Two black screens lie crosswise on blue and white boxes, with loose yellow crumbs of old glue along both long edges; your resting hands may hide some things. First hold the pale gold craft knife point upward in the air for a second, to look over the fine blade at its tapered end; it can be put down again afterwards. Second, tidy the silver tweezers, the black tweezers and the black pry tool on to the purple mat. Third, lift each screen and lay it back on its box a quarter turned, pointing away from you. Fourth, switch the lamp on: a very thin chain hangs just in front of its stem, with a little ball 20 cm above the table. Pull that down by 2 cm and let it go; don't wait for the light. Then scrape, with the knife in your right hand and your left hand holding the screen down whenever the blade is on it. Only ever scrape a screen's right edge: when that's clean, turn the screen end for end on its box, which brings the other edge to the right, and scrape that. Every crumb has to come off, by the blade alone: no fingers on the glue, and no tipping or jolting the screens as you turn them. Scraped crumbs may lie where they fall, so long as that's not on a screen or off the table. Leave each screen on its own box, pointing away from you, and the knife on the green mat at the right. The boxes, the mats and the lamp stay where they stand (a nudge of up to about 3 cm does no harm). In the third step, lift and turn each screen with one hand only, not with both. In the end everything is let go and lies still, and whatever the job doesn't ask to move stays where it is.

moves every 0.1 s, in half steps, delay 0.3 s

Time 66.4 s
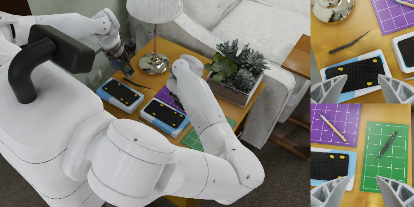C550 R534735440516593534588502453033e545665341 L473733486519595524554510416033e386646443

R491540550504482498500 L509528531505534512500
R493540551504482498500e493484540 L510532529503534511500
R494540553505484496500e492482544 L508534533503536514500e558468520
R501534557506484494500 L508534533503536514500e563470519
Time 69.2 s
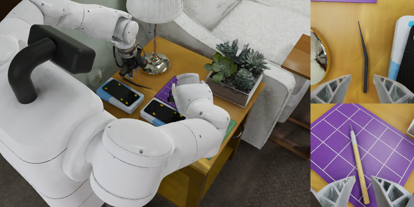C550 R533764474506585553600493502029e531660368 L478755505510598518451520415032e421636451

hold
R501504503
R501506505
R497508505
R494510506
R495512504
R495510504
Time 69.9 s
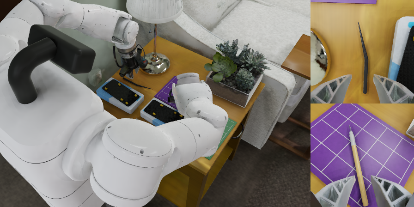C550 R533765475506585553600492501029e529661369 L478755505510598518451520415032e421636451

R497510505
R496510507
R494510506
R493508503
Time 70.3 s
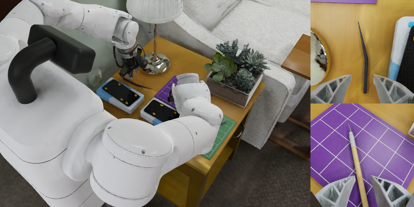C550 R534767476506585553600492501029e526661371 L478755505510598518451520415032e421636451

R496508500
R497506498
R497506498
R497506498
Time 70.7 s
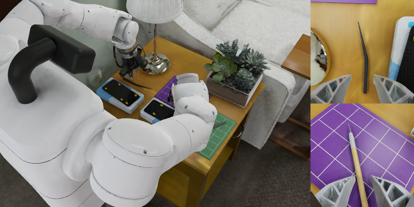C550 R533768477506585553600492501029e524661372 L478755505510598518451520415032e421636451

R497506498
R496506500
R496506500
R496506500
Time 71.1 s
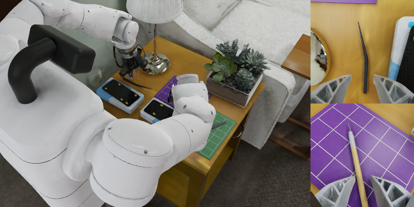C550 R533768477506585553600492501029e523661373 L478755505510598518451520415032e421636451

R497506498
R498508496
R500500500
hold
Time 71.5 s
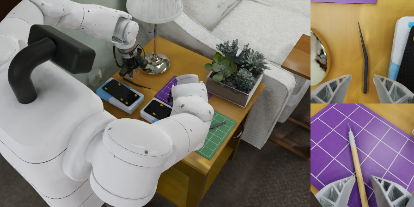C550 R533769477506585553600492501029e522662373 L478755505510598518451520415032e421636451

hold
hold
R500502500500500500470
R500502500500500500470
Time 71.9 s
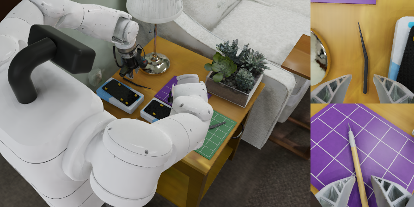C550 R533769477506585553600492502029e522662373 L478755505510598518451520415032e421636451

R499502502500500500484
R497502501502500501491
R498502499500500500492
R501502498500500500492
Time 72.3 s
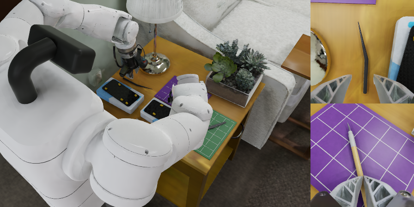C550 R534769477506585553600492501009e521662373 L478755505510598518451520415032e421636451

hold
hold
hold
hold
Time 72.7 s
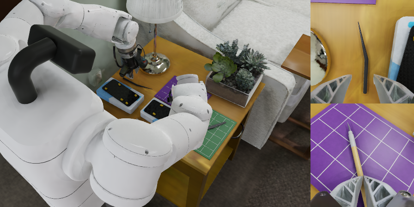C550 R533769478506585553600492502009e524663371 L478755505510598518451520415032e421636451

R503492495517506499492
R505484491532510498492
R508478470536510503492
R517468464536510503492
R521456457536510503492
R524446452536510503492
R526438445536510503492
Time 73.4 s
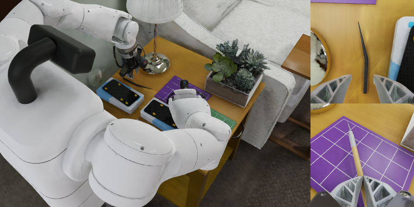C550 R534763477510570571599492494009e533666360 L478755505510598518451520415031e421636451

R528430445536508503492
R528426442536508503492
R531422440537508504492e520500412
R530420438536506505492e513498415
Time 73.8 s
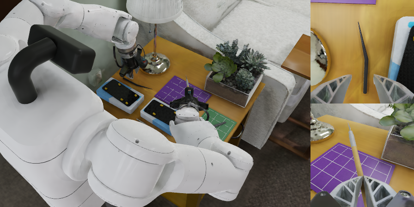C550 R538748468514545588599497486009e542668340 L478755505510598518451520415031e421636451

R529424436535504504492
R527424439536504503492
R528422442537504504492
R526424445536502505492
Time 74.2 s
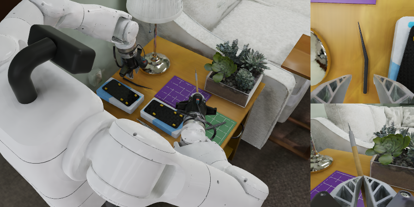C550 R542732459517522596598503482009e546667326 L478755505510598518451520415031e421636451

R522428448536500505492
R520434454537500504492
R520444458537500504492e475526476
R515454467537500504492e441558470
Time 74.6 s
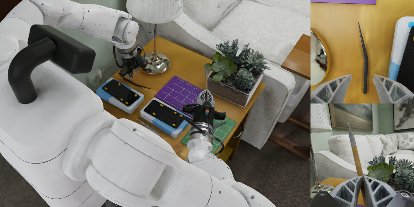C550 R548712446518491598598513483009e546667315 L478755505510598518451520415031e421636451

R509468468536500505492
R500496472534498509492
R498512476535498512492
R494516487522500511492e400560538
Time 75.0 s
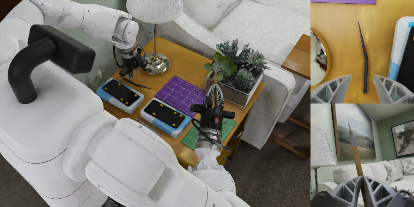C550 R552699441516465592598516489009e539673312 L478755505510598518451520415031e421636451

R496510495511504509492e449528523
R495506501503502507492
R499496502
R502496501
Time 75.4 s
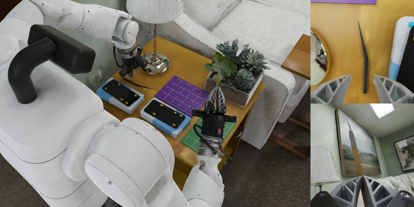C550 R552699437515450585598520494008e520686314 L478755505510598518451520415031e421636451

R502494501
R502494501
R502496501
hold
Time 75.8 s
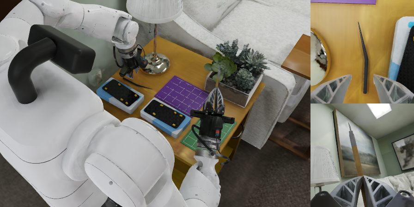C550 R552699437517450585597522494008e519687313 L478755505510598518451520415031e421636451

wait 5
R500506500485502505492
R500512500470502512492
R493522489466500515492
R491532483463500515492e494480424
R493544484463502515492e491480437
R492550482465506516492
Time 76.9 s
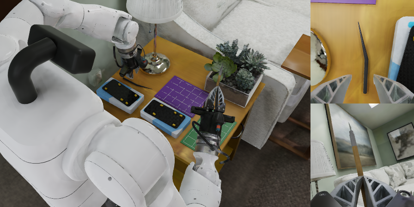C550 R552702439521466592595529488008e520685305 L478755505510598518451520415031e421636451

R491562483465506516492
R491560483466506515492
R494566483466506515492
R493568484467508516492
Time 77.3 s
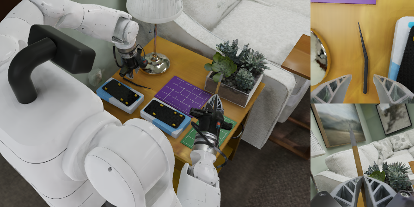C550 R552712436527495596591535476008e520681295 L478755505510598518451520415031e421636451

R494542490480506509492
R491540492480506509492
R494562487472508511492
R492542493480506509492
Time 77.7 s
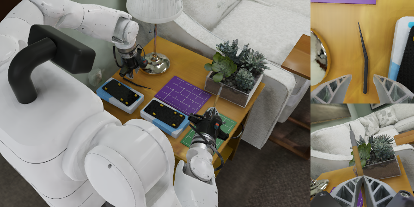C550 R552725434531518593586537464008e521679292 L478755505510598518451520415031e421636451

R495540497480508509492
R495558492475512511492
R492540498483508509492
R493542496480510509492
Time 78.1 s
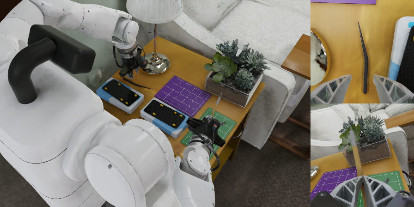C550 R551735431534535587581536454008e520680292 L478755505510598518451520415031e421636451

R496562491471514510492
R493540500482508508492
R496534502484510507492
R498552492474514508492
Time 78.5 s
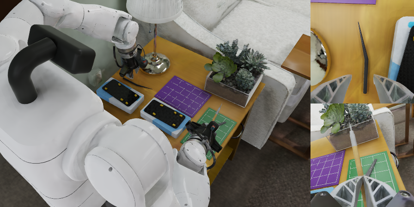C550 R551749428538555574573531439008e518683297 L478755505510598518451520415031e421636451

R493536500483510506492
R494526506485510505492
R498534496480512507492
R495528501483512506492
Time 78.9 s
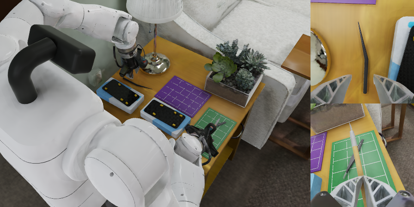C550 R551756427541565564568525431008e516686303 L478755505510598518451520415031e421636451

R497512505491508504492
R495512504489508503492
R498516499485510502492
R495514504486508503492
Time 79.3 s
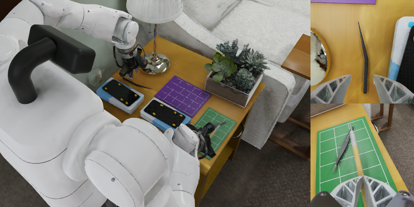C550 R550762426543574552561519423008e513689311 L478755505510598518451520415031e421636451

R499510506489506503492
R501508503492506502492
R500502504497504501492
R499504502490508501492
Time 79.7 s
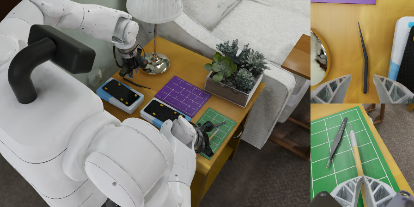C550 R550766425544580541556511418008e510690318 L478755505510598518451520415031e421636451

R499510497483512501492
R496506507482512503492
R496502507487510502492
R495500509496504502492
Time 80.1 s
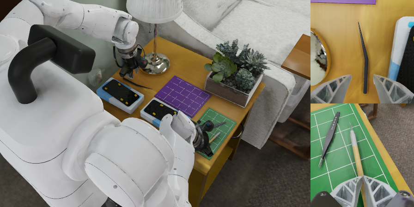C550 R550768424546583531551504414008e509691324 L478755505510598518451520415031e421636451

R497500505
hold
hold
hold
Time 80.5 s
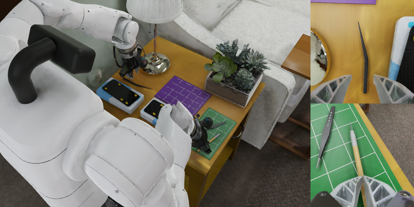C550 R550769425546585525547500412008e507691330 L478755505510598518451520415031e421636451

R500500500498500499514 L501506503
R500500500500500500511 L502512504
R507474511503502495508 L502520501
R513448522504506489500 L502524501
R516436535506506490500 L502526501
R513440540506502494500 L503522502
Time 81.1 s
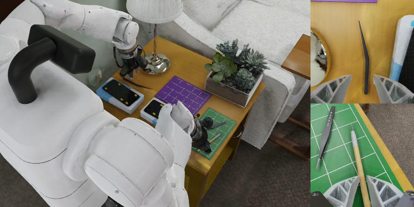C550 R550768425546585524547500412018e507691331 L478756506510598518450521416031e422637451

R516446535504502493500 L503520499
R511462525503502495500 L503512499
R510470522503502495500 L502512501
R509472520503502495500 L502512501
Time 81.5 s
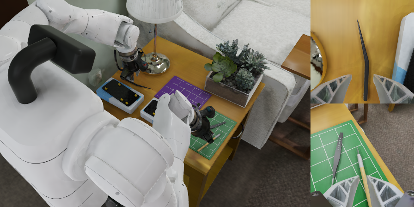C550 R553757431552582525544499410018e507691334 L478760506510598518450521416031e424640450

R509476517503502495500e485500517 L501512498
R508480514503502495500e482500515 L503510499
R498488511 L503506499
R498494508500502500500 L501506498
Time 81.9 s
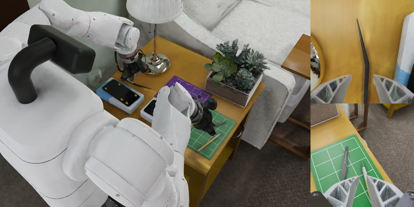C550 R557750435556578526543499410018e507690337 L478763507510598518450520416031e426643449

R503492507 L503506499
R505490508502502497500 L503506499
R506490506 L503504499
R501492505 L500504500
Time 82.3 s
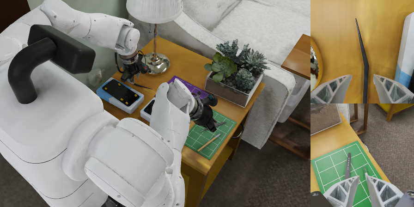C550 R557748437557578526542500409018e505690339 L479764507510598518450520416031e426644449

R501492505e486500508 L501504498
R501496503e485502505
R495502501
R496504500
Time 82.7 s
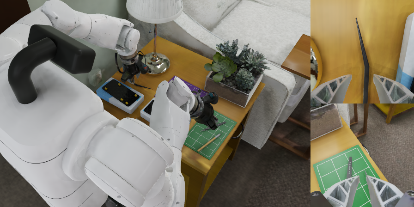C550 R558746438559577527541500409018e505690340 L479765507510598518450520416031e427644448

R499504497
R499502497
hold
hold
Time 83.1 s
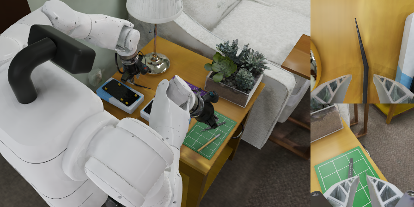C550 R558746438558577527541500409018e503690341 L479765507510598518451520415031e427645448

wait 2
L501506503
L501512503
L498512499
L498512499
L499512502
L497512501
L497508498
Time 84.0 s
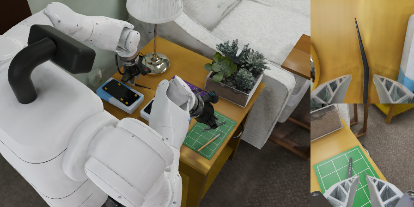C550 R558746438558577527541500409018e503690341 L479767507510598518451521416031e429646447

L499504497
L501504498
L498504499
L498504499
